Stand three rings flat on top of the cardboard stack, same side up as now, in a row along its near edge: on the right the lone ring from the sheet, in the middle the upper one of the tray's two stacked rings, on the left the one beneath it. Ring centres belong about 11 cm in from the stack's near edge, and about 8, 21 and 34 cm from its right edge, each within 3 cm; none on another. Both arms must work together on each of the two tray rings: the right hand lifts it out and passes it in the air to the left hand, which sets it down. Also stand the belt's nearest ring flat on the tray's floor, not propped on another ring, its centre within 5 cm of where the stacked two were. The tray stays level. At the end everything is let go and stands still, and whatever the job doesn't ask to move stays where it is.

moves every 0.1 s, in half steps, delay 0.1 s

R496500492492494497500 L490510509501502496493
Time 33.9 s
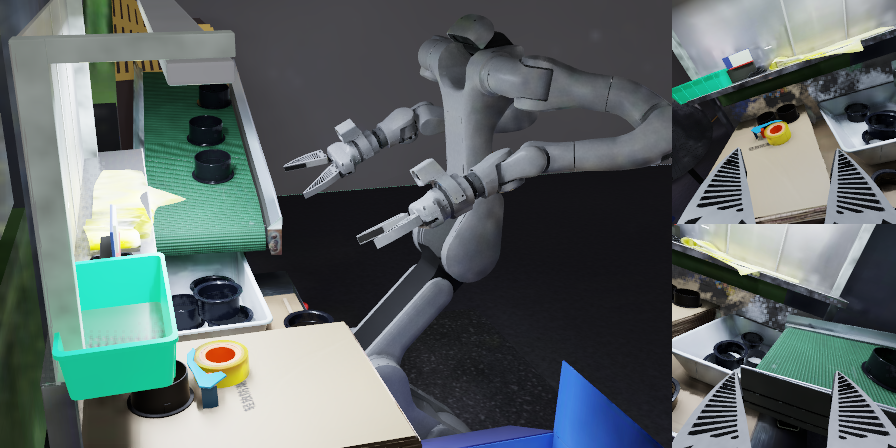C520 R468655759413538469457470585119e627616793 L512651636413537466477530593119e662590637

R494500487484488496500 L480522520503504492493
R489500483478484496494 L468526529505506491488
R486500476474480495494 L462526533506506489492
R481498472472478494492e442566526 L455528535505506487486
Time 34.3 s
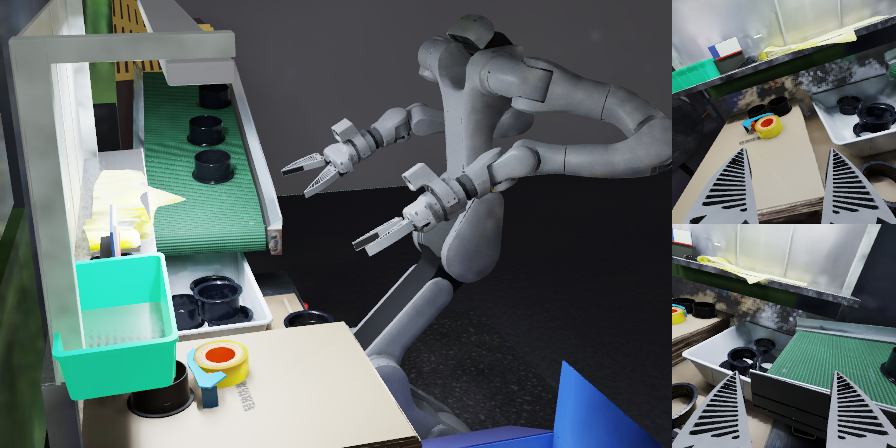C520 R467656756418537456447482583115e622622793 L509658641415544470481528594105e657597633

R479498469472478494495e435566532 L448528537505508487489
R486500480484486496500 L462506518501506496500
R483500477484486496492 L461506513501504496490
R480502463477480492492 L461534531505506487489
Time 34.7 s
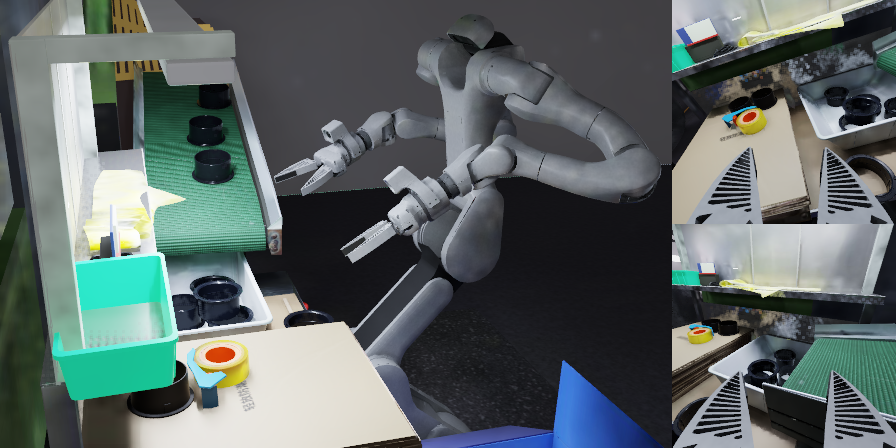C520 R465656751426531440436498577106e612633797 L502665648419553476488525596088e645610628

R481500476485486495500 L463512514500504494500
R474498465494490494486 L464504506501504498491
R469502446495490490486 L470526519505504491490
R466500441495488490495 L469528516503504491500e445558510
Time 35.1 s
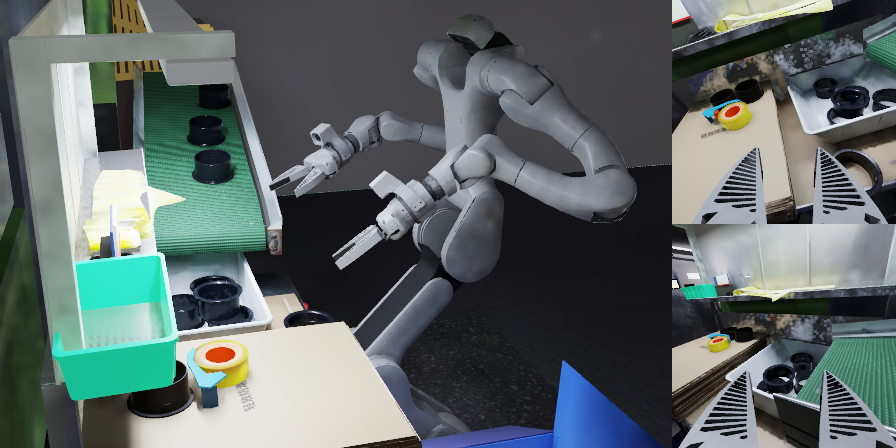C520 R461657744435530430429509570088e600642800 L497671654422560481493522597072e634620626

R464502442505494491485 L465520513503504492492e447552511
R462506439514498490485 L470526519505504491491
R461502439518500492494 L469526516505504491500
R471496462511500498500 L478516509
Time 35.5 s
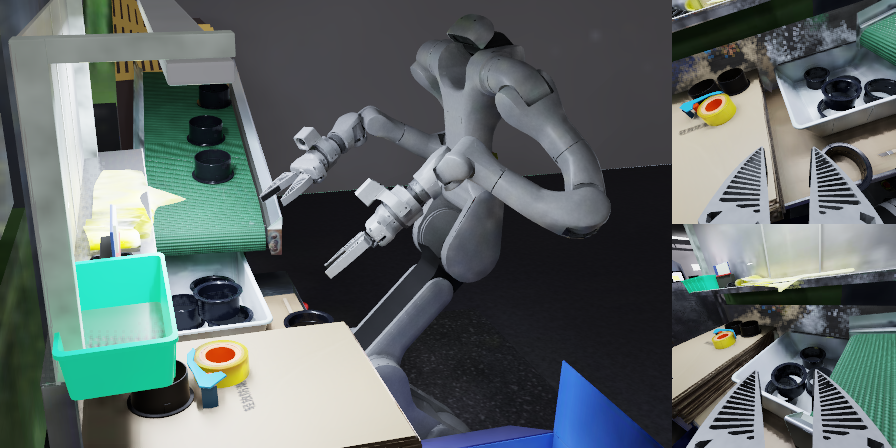C520 R455660731440539430428513568069e583649801 L492677658426566486498519598061e623629627

R471500464511500498488 L478518507502502494493
R469516450516500491488 L479532516503504491493e454506487
R461514443518500492495 L473534516505504491500e447500481
R467504469511500498500 L478516503
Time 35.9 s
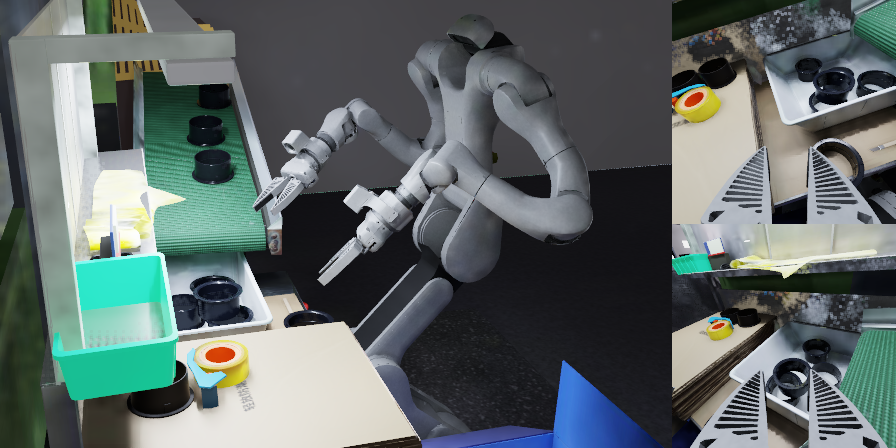C520 R450663721444549434428510569057e567654798 L488684662430571490502516599053e615633627

R470508472510500495492 L482518504502502494494
R471528457516502491492 L482534515505504491494
R464530446519500490500 L476538514506504489500e451488478
R470520476515502493500e379468556 L482522508503504492500e462478471
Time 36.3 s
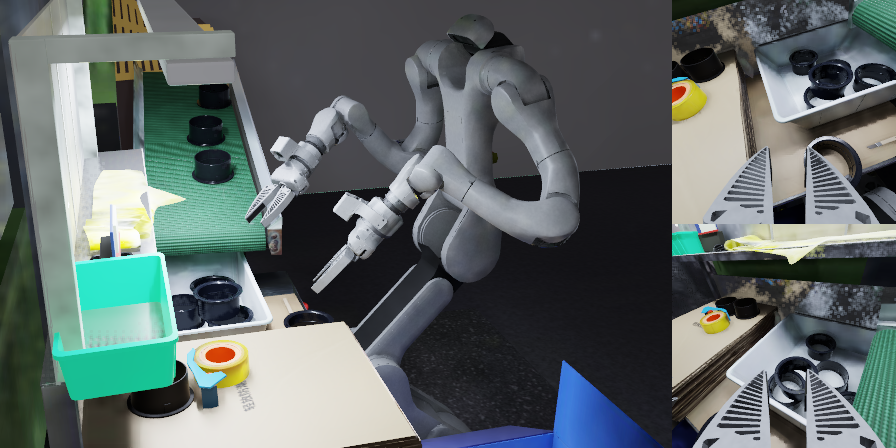C520 R446667711447556437428508569049e551654795 L485690665434575494506512599047e608633626

R467530475521502490495e375464533 L479516494499502496496
R462542465523502489495e376464502 L483534506503504492500
R452544461523504489500e384464475 L481540512506504489500e459488485
R454516481514504497500 L484522503502502494500e467480479
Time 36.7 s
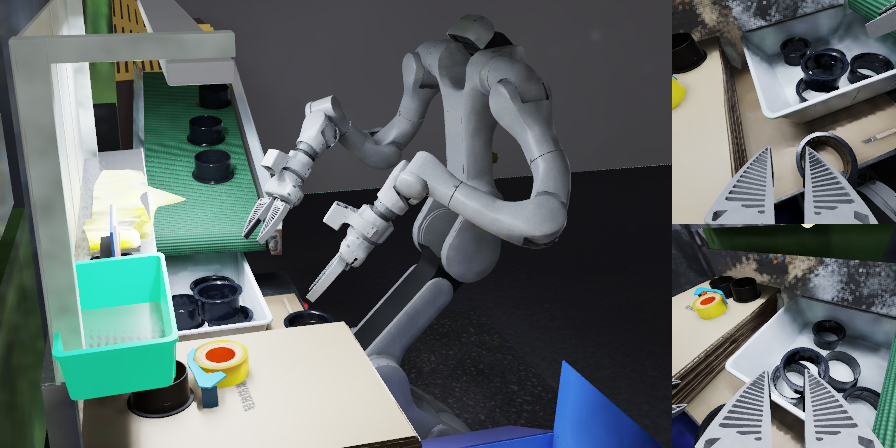C520 R444676703453568444428506569044e532650798 L482697668439579498510509599043e600631622

R461514477510502497500 L481518495501502496500
R478538460514500492500 L483534505505504491500
R477544453514500490500 L482538504503502491500
R477520470508500495500e453476477 L485522501e470486489
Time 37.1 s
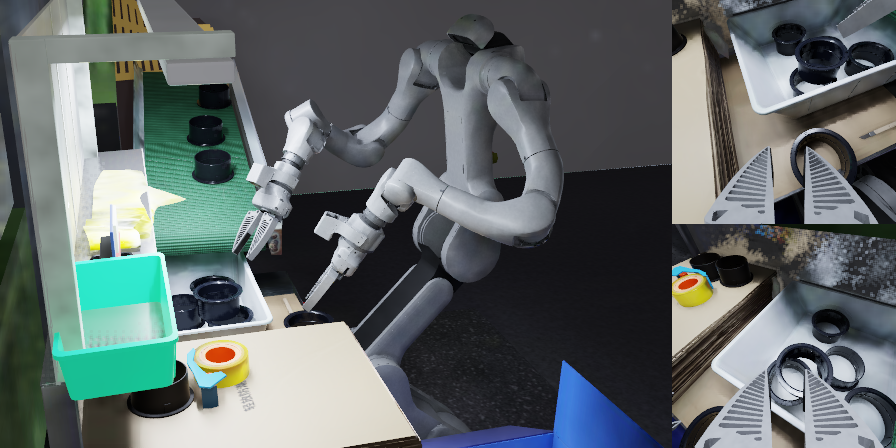C520 R439684697456576452429503570044e520646790 L480703669444583502512506599043e594629620

R481518472508500495493e455474477 L488518504501502496494e472478483
R472526473512502496493 L486518497504502495494
R476522468510500495500 L485520499504502495500
R482518472508500496500e462472476 L489518500
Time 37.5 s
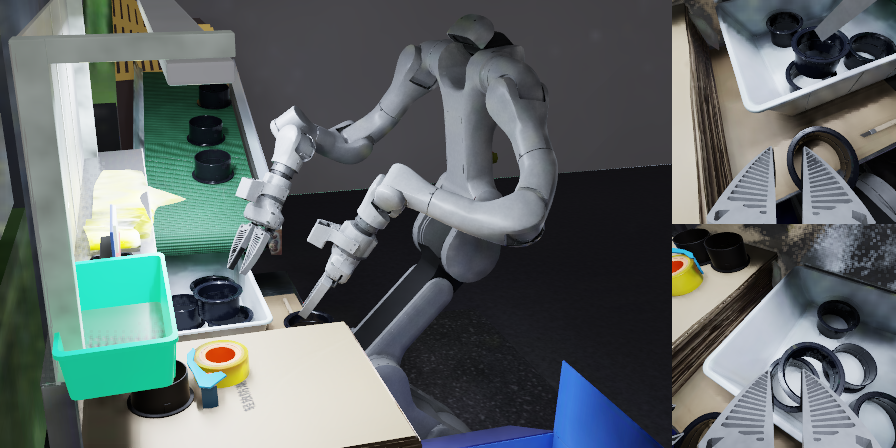C520 R436691690460581458429501570037e512641783 L478708670447585505514503599037e589627619

R487510483e467474498 L493510502501502498500
R477502494503502499500 L495510502e482486491
R482506491503502497500 L496512501501500496500e479482488
R492508486503500497500 L491506495
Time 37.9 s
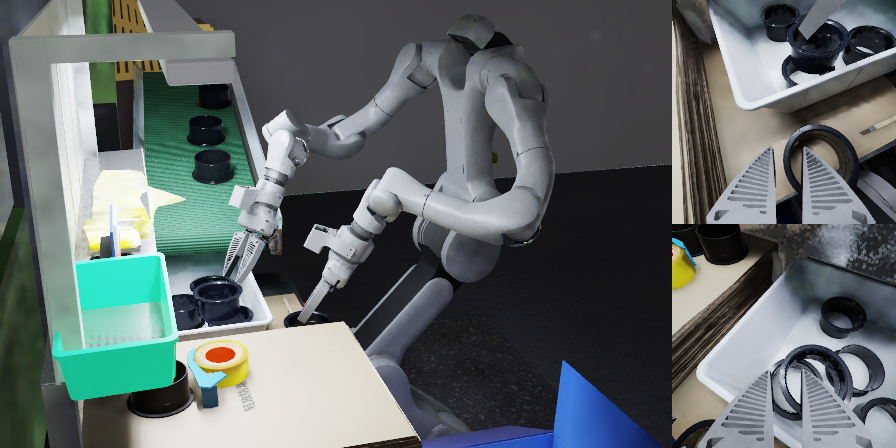C520 R434694687462584461429500570037e507637781 L477712672449586507516502599037e586626618

R496508488503500497500e471476502 L489502494
R493506491e468472512 L496504501501502498500
R474494501503502503500 L495506502
R484498496 L496506501
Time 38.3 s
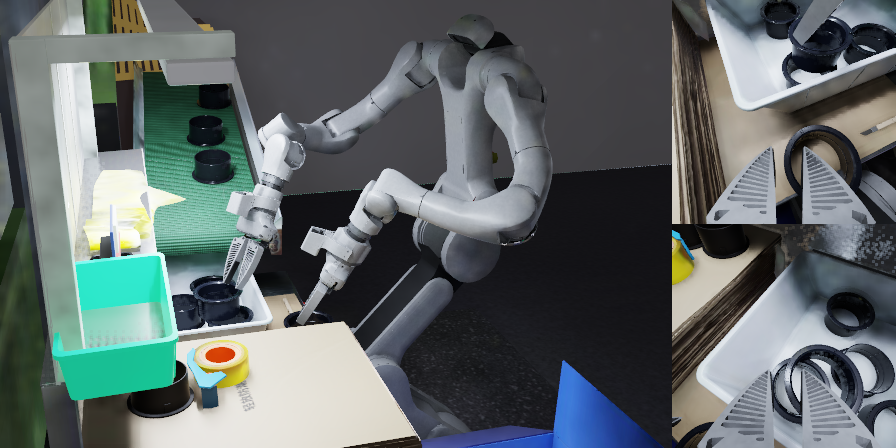C520 R434697685464586463428500570037e503634780 L476713671450587507516501599037e584625618

R495502492503500499500 L496506501e489488494
R494504494e478478503 L496506501e488486491
R496502494e479480510 L494498494
R482490504 L497498497
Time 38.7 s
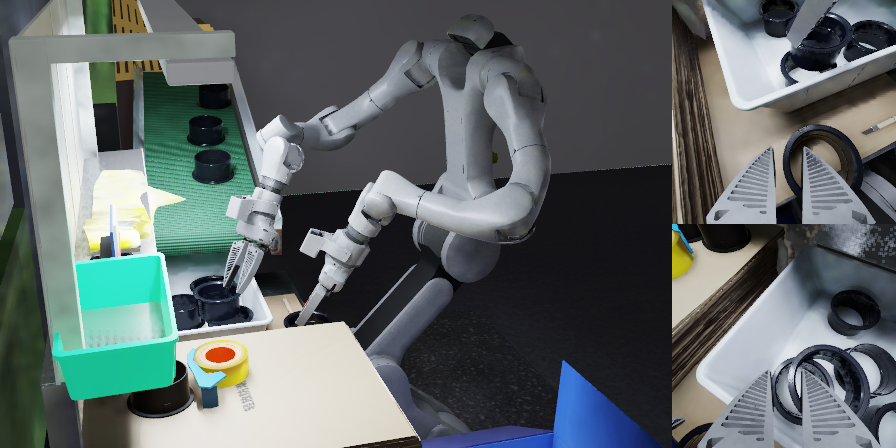C520 R434698683465587464428500569037e501632779 L476714671451587507516501599037e582624617

R493494502
hold
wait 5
R500522500 L500522500
R500544500 L502542501
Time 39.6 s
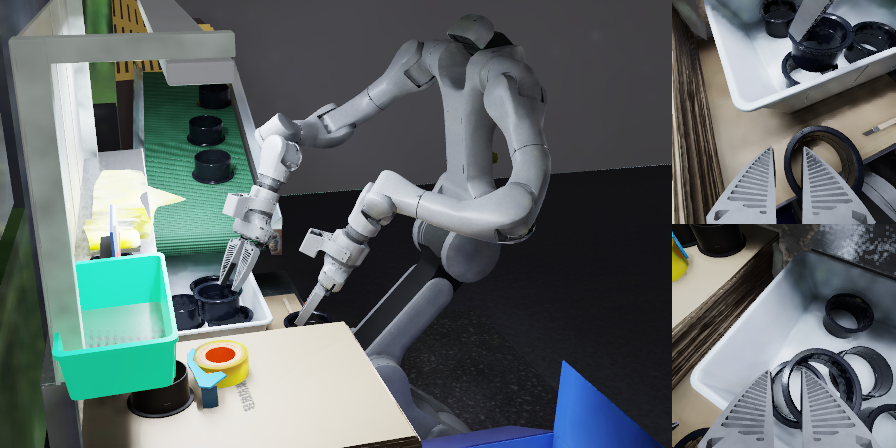C520 R432698683464586464428499570037e500631780 L475715671450587507516501599037e582623617

R498552506 L503548499
R500552506 L502544501
R500540506e501500509 L500532500
R500530506e497498508 L500522500501500498500
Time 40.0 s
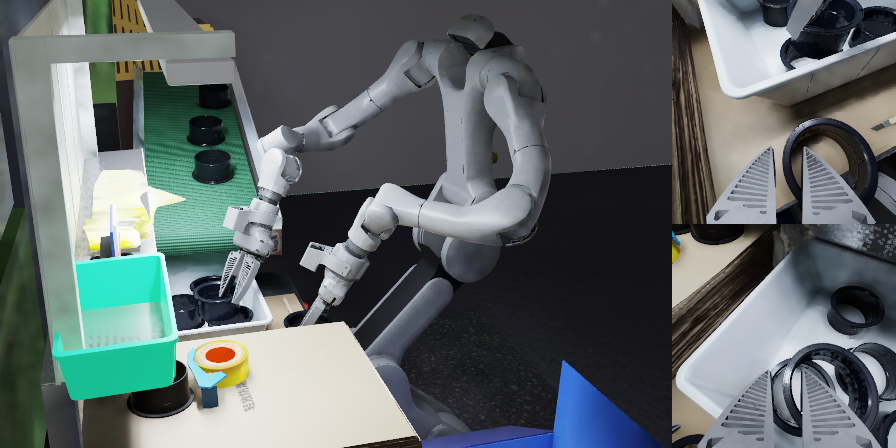C520 R433707683464586464428499569037e501632781 L476723672451587507516501599037e582625618

R492508505498502499463 L500512500501500498463
R492502504500502500463 L497502497500500500463
R494502504502500501485 L497498497497500501486
R496502505502500501489 L497498497497500501490
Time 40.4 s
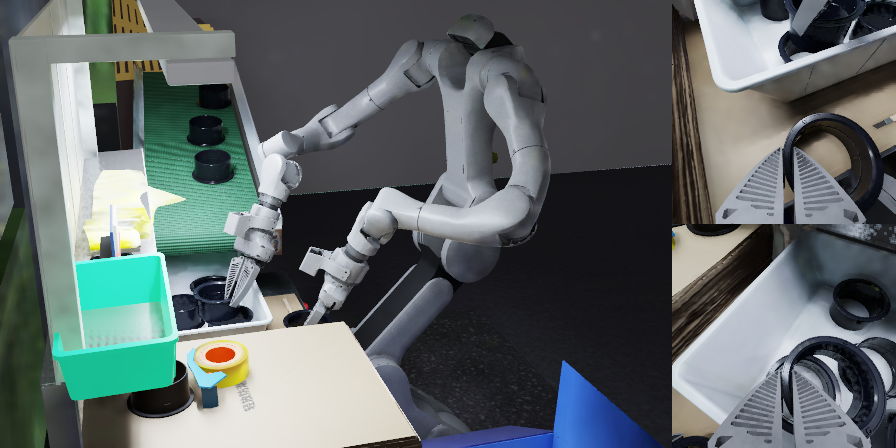C520 R432709683465586463428500570011e501632782 L476725672452587508516500599011e582626619

R497502503500500500489 L498500499499500502490
R497502503500500500489 L498500499499500502490
R496490505 L502476501
R497480503 L500452500
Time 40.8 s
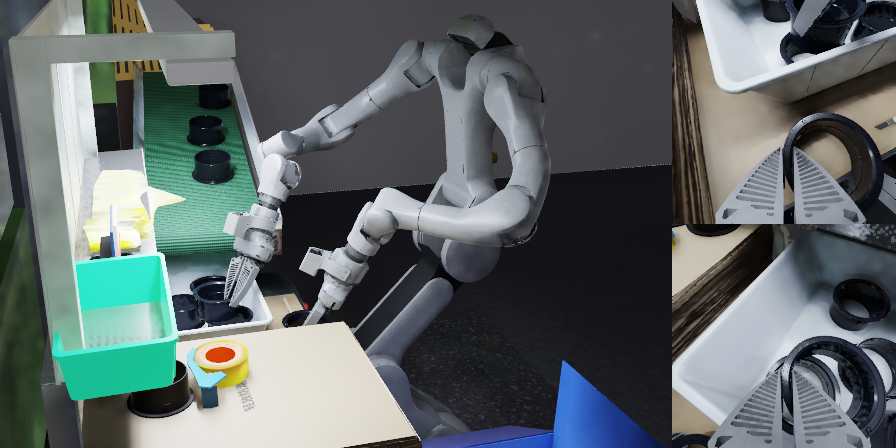C520 R432709683465586464428500570011e500632782 L475724672451587508516500599011e582625618

R501470498 L502438494
R501466496 L503430486
R501474498 L501446485
R501474498 L504452478
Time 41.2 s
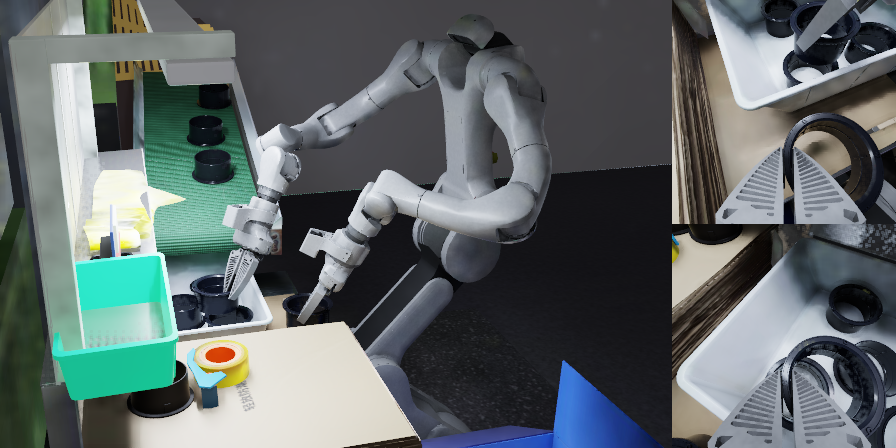C520 R432704684465586464429500570011e499631782 L476712670451587508516500599011e583622616

R501468498 L505442468
R499468497e483482505 L504446465
R499468497e482480508 L504448465e502446471
R494466498 L506450466e503440469
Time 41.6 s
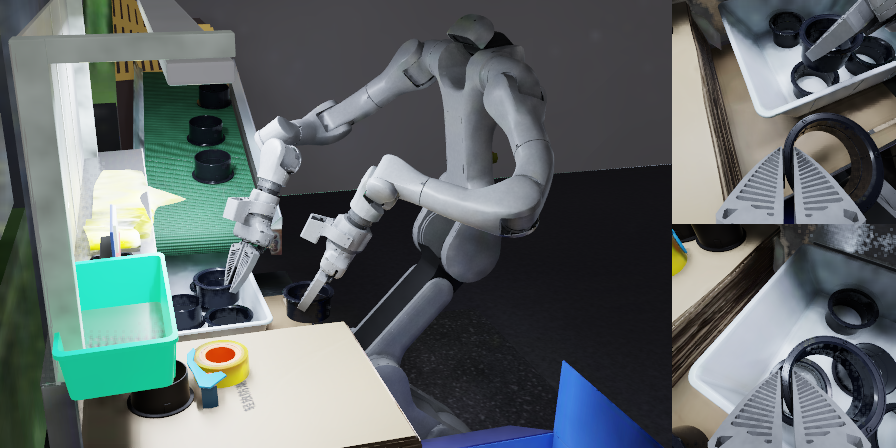C520 R433699684465587464428500570011e498629782 L477702665451587508516500599011e585616612

R497470497 L497450461
R499478497 L500462472
R499482497 L501472481
R501482498e483480511 L502476484e498462487
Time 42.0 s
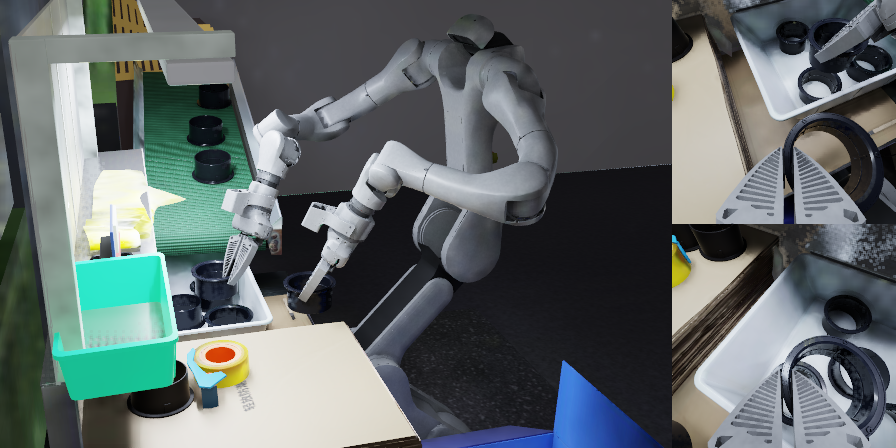C520 R432695684465586464429500570011e496627783 L478694660451587508516500599011e586607608

R501484496e483476513 L503478486e498458487
R490480498 L495476483
R494484498 L497484490
R501490498 L499488496
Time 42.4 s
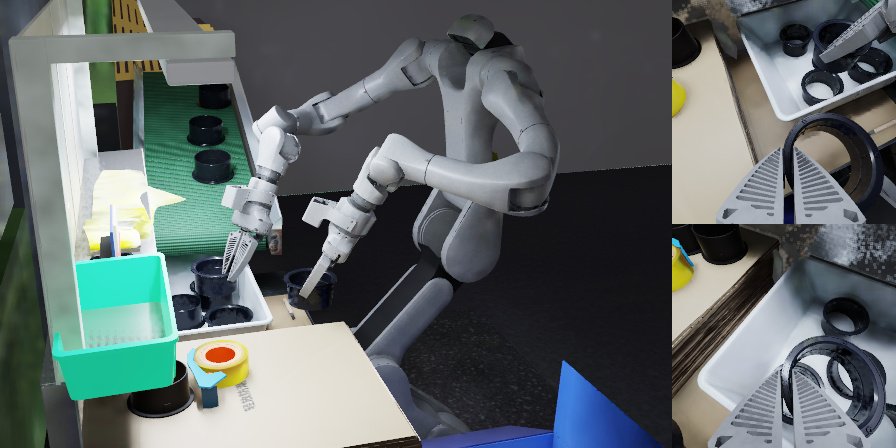C520 R432692684465586464428500570011e494624784 L478690657451587507516501599011e587601606

R501492498 L499488496
R501492496e488484509 L501488496e498476493
R501492496e486480510 L501490496e498476493
R494484498 L495484492
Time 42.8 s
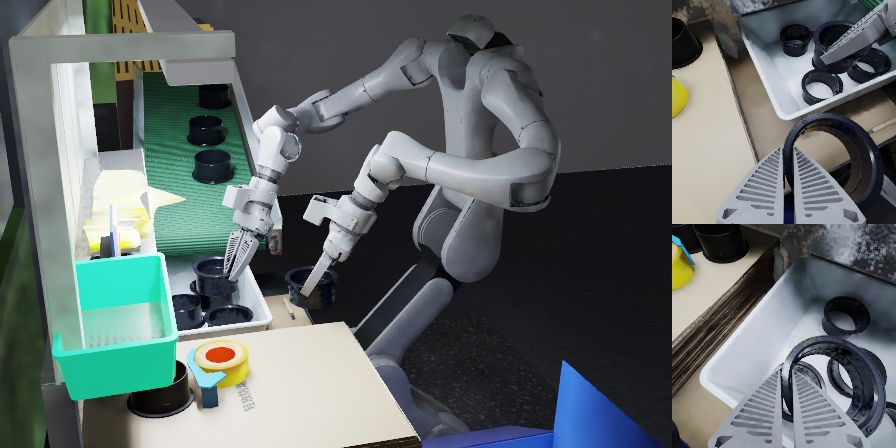C520 R432692684465587464428500570011e493623785 L479689656451587508516501599011e587599605

R499490496 L499490497
R501496496 L500496500
R501496496
R501498496
